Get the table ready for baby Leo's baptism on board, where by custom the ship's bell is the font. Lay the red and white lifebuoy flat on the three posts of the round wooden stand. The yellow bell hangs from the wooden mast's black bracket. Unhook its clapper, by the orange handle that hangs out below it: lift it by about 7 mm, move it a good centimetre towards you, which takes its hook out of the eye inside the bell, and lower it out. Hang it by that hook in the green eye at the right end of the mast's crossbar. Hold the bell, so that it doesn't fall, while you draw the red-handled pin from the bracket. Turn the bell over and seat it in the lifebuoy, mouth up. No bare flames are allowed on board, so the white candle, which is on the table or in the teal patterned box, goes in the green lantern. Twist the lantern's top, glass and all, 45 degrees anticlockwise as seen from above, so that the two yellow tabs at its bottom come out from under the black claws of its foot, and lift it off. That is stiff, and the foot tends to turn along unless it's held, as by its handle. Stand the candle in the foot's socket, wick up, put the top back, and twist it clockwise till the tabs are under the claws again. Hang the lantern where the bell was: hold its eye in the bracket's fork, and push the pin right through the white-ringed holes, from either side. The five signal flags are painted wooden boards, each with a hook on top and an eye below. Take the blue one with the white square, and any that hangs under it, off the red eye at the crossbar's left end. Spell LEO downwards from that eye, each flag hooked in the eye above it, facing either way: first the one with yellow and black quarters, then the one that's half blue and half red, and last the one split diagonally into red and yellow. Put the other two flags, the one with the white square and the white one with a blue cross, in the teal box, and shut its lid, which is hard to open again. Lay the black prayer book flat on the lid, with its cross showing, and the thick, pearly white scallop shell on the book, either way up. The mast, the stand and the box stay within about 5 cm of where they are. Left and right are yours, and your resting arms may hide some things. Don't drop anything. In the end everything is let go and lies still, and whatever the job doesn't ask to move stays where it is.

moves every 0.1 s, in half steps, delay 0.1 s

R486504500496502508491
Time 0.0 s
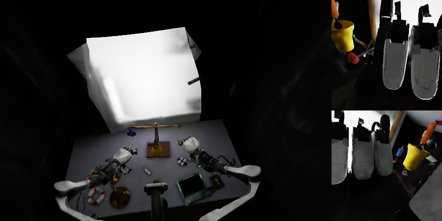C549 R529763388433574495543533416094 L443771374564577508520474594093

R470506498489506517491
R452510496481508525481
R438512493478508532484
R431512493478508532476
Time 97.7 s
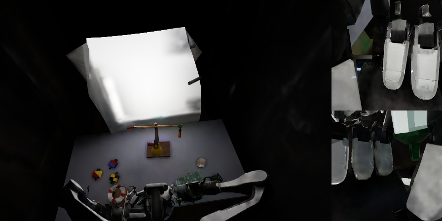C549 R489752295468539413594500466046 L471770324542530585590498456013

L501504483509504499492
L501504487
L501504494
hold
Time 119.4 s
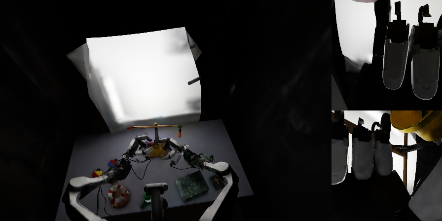C549 R487753384420451466538502408087 L476729381587450503497499600039

R486498493 L507500500
R486498493
R487498494
R493498497498500501466 L498500501499500498460
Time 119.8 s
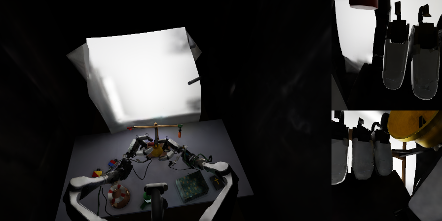C549 R485753383420451466538502408087 L477729381587450502497499600039

R497498499498500501466 L500500500499500498460
R500500500500500500475 L500500500500500500473
R500500500500500500488 L500500500500500500486
R501500502500500500488 L500500500499500498486
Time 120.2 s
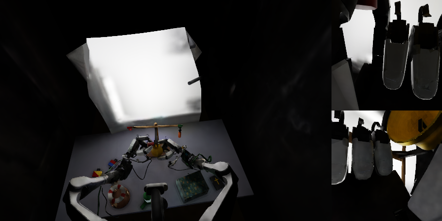C549 R484753382420451466539501408073 L477729381587450503497500600019

R501500502500500500488 L500500500499500498486
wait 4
L491502501
L481502501
L474500501501500502490
L467500501
L461498499
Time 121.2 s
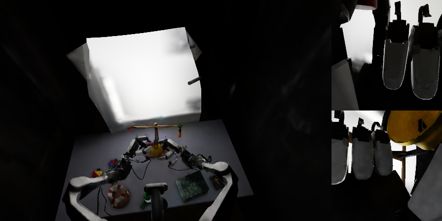C549 R484753382420450466539501408073 L476729381586449503497501600019

L462498501
L472498502
L477498501
L480500499
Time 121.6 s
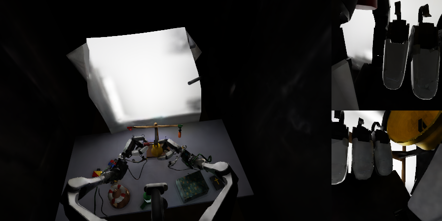C549 R484753382420450466539501408073 L470729381586449503497501600019

L478498500
L481498501
L481498501
L481498501
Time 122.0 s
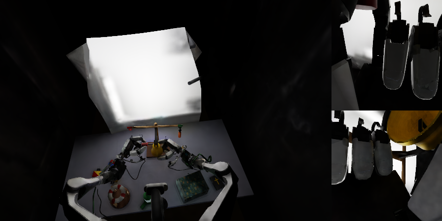C549 R484753382420450466539501408073 L467729381586449503497501600019

L486498500
L490496499
L494496499
L496496501
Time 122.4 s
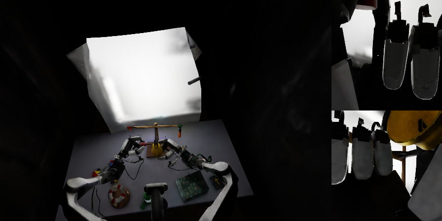C549 R484753382420451466539501408073 L465729381586449503497501600019

L496498501
hold
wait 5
R503504486 L477500506500494500490
R506508472 L456500513500488500490
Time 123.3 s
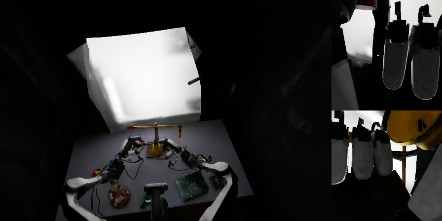C549 R484753383420451466539501408073 L465729381586450503497500600019

R506506465 L433500518500484500490
R506504465 L422498520502482499490
R504502471 L428500519501482502490
R501500476503500501490 L430502518501482502490
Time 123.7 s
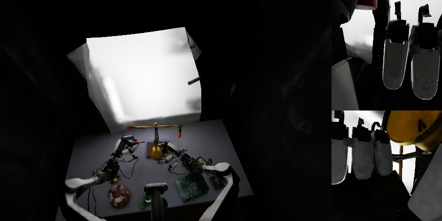C549 R484755376420451466539500408073 L453729384585449511487500599019

R498498479506500501490 L426502515500482500490
R500494486 L429502516500482500490
R489490483514498503490 L428502514499482503490
R479488480523494502490 L427500513499482503490
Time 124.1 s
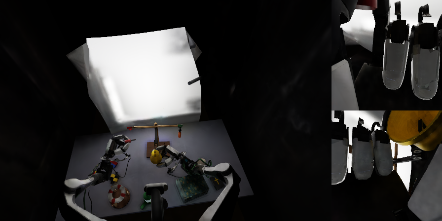C549 R482756372419454463540504408073 L440729387583449521475500597019

R477486479521494503490 L428500512499484503490
R474486483524494503490 L427498510501482502490
R472488480526494502490 L425498509501482502490
R473488482524494503490 L430500506499484503490
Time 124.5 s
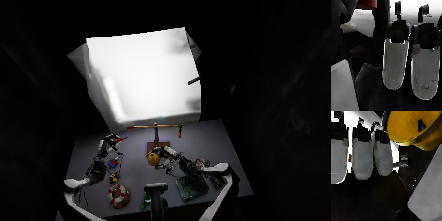C549 R480755369420460455543516411073 L428729389581449529466500594019

R468486478528492503490 L437500506499484503490
R465486473535492503490 L438498505501484502490
R460486469537492504490 L463498503500490500490
R459486467535490506490 L486500500
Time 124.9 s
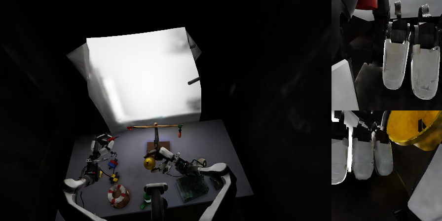C549 R472755363423474441549536421073 L414729390577449539455500589019

R457484468535490506490
R458482470538492506490
R461480471536492507490
R463480469536492507490
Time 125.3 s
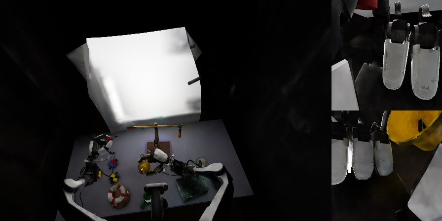C549 R465753357427491432553556436073 L413729390577450540454500589019

R464480471536492507490
R464476471537492509490
R467474472535492510490
R468472471535492510490
